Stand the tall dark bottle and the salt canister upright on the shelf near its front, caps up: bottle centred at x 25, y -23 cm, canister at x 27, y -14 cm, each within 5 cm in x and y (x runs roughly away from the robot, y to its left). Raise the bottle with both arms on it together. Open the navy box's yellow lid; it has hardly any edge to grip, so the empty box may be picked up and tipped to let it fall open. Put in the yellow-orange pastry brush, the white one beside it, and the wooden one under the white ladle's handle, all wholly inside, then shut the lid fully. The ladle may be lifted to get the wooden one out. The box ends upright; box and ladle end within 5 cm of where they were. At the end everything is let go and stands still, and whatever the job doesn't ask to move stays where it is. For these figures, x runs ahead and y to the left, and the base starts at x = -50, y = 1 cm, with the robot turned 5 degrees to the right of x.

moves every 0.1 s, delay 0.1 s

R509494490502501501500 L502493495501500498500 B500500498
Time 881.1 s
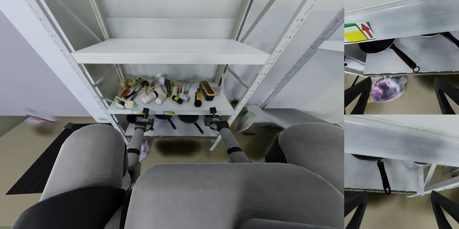C545 R582655390512564576598480501089e574603269 L444656387487566574598520499089e455604268

R519487481503501501500 L502487490501500496500
R527487472503502501500 L502486486501501495500
R528491469502502501500 L499489484500501495500
R523491470503502502500 L501488484500500495500
R516495480 L501492489500500496500
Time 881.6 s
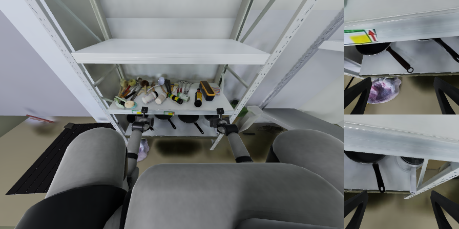C545 R592646380513558580598483497089e578606258 L447647382494563577599512499089e454606262

R517494480501501501500 L501492489500501496500
R519488477503500502500 L501489487500501496500
R525485473504501501500 L501485487501501496500
R516494479e498502479 L501491491501500497500
R513494480502501502500e496502480 L501491491501500497500
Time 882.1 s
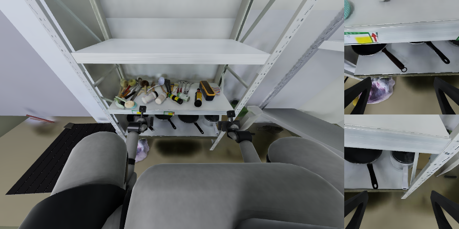C545 R601641369513555583599485495089e580607246 L449640378499561579600505497089e454607256

R519487478504501502500 L503488491501501497500
R524485473504502502500 L503482491502501497500
R514493481 L502490493
R513492482502500501500 L502490494501501499500
R518486479504500502500 L504487494502502499500
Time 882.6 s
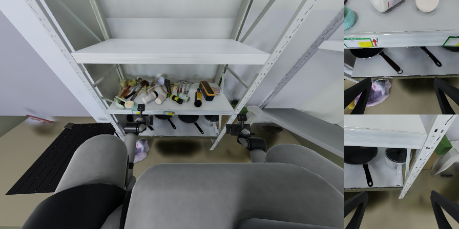C545 R608636360513551585599489492089e579607236 L451633374503558581600501496089e454608252

R526483473504502501500 L504482494503502498500
R514492481 L503489496
R512492482503500502500 L503490496501501500500
R517486479504501502500 L505486496502501500500
R525484473504502501500 L505481497503501500500
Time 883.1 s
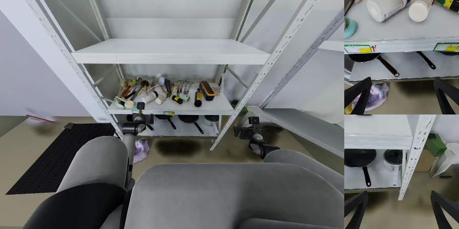C545 R619628349515545588599490488089e577606228 L454624373506553584600499493089e454608250

R513491482503501502500 L502489498
R513491482503501502500 L502489497502501500500
R517486478504501502500 L503486497502501500500
R524483473504502501500 L504481497503501500500
R514491482503501502500 L502488498
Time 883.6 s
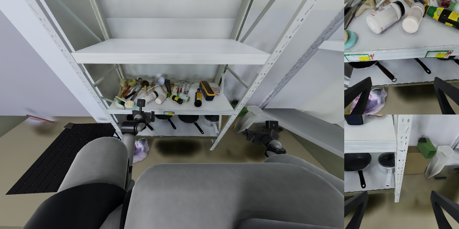C545 R629622338516540590599494485089e575605221 L458616372509548587600499491089e454608249

R513490483503500502500 L502488498502501500500e492497498
R518486479504500502500 L503486497502501500500e491497498
R524485473504502501500 L502481497504501502500
R515493481503501502500 L501486499503500501500
R513495484502501502500e489503502 L500491498
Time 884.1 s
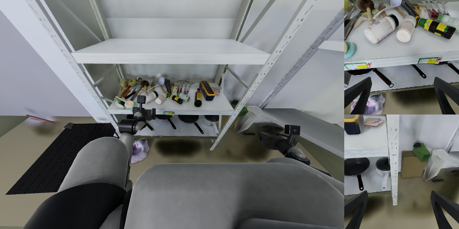C545 R636616329516535592599497484089e572604218 L461608371512544589599499487089e452608248

R512493485502501502500e489504504 L500491498501500501500
R515492485502502501500 L500489499
R512493490 L499492500502500500500
R509494492502501501500 L499494500
R507495494e493504507 L499495500
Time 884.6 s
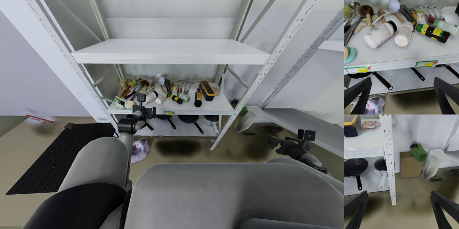C545 R641613323517533593598498483089e569604218 L462604370513541590599499486089e452607248

R507496494e492505509 L499496500e493497501
R508496494502501501500 L499497500500500501500e493497501
R508496494 L497496500
R508497493 L498495500501499501500
R505495496 L498496501
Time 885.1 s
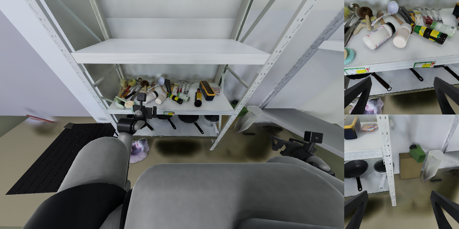C545 R644612321517532593598500482089e567605220 L463603370514541590599498486089e451607248

R503498498e496503506 L497498501
R502498500e496503506 L497499501
R503498499 L497499501
R503499499 L497499501
R503499499 L497499501
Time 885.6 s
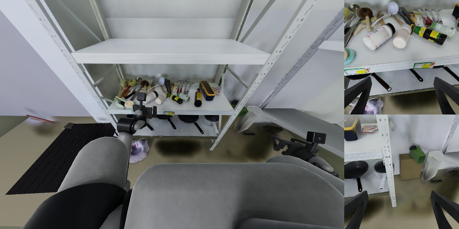C545 R644611321516531594598500483089e566606221 L463603370513541590599498486089e450607248

R502499499 L497499501
L498499500
hold
hold
hold
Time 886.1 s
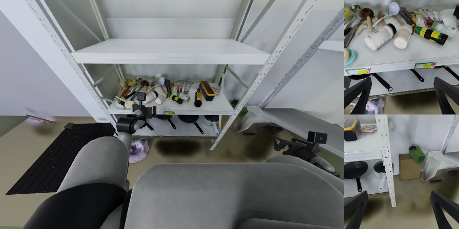C545 R644611320517531594598500483089e566606221 L463602370513541590599499486089e449607249

hold
B504502501
B509505503
B513507503
B516509503
B517509503
B518509504
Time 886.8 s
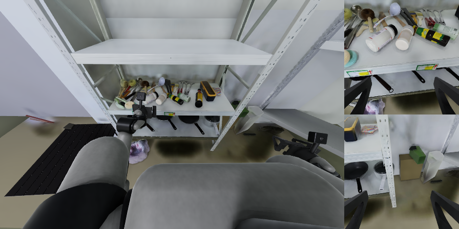C546 R644614320516531594599500483089e566609221 L461605369512541590599499487089e449610248

B518509504
B518509504
B517510504
B517510503
B517510504
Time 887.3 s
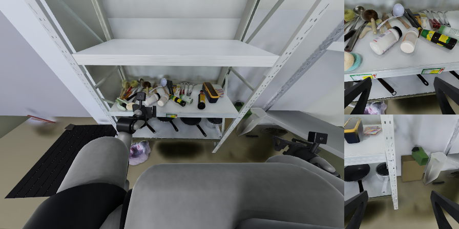C545 R645610319517531594598500482089e567606220 L463602369513541590599499486089e450606248

B517509504
B518509504
B518509504
B518509503
B518510503
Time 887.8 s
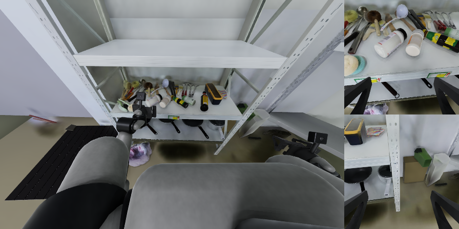C546 R645611320517531594598500482089e567607221 L463603371513541590599499486089e450607249

B517510504
B517510504
B517509504
B517509504
B518509504
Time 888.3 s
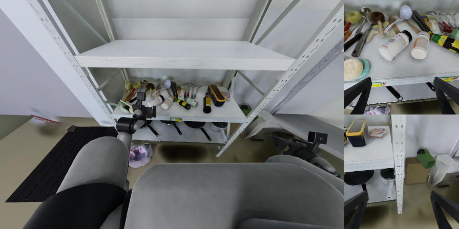C546 R643612316518531593598500481089e564608218 L462604368514541590599499486089e448608247

B518509503
B518510504
B518510504
B517510504
B517509504
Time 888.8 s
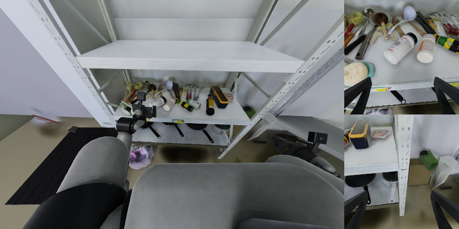C545 R640609319517531594598500482089e562604220 L458600369513541590599499486089e445605248

B517509503
B517509503
B518509504
B518509504
B518509504
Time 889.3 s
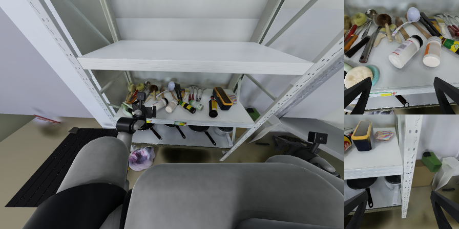C546 R644618319517531594598500483089e566613219 L462609368512541590599499487089e450613246

B518510504
B517510504
B517510503
B517509503
B517509504
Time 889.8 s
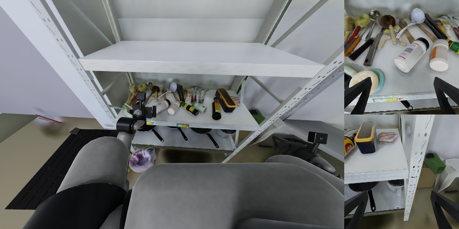C546 R644613318517531594598500483089e566608219 L462605367512541590599499487089e450609246

B518509504
B518509504
B518509504
B518509503
B517510503
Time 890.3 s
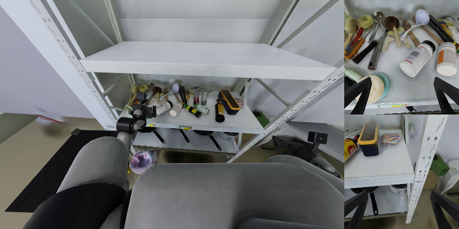C546 R644609315517531593598500482089e565605216 L463601366513541590599499486089e449605245

B517510504
B517510504
B517509504
B518509504
B518509504
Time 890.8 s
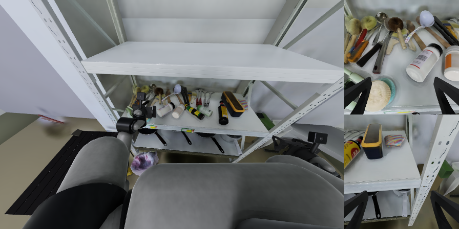C546 R644611319517531594598500482089e565607219 L462603369513541590599499486089e449607247

B518509503
B518509503
B517509504
B517509504
B517510504
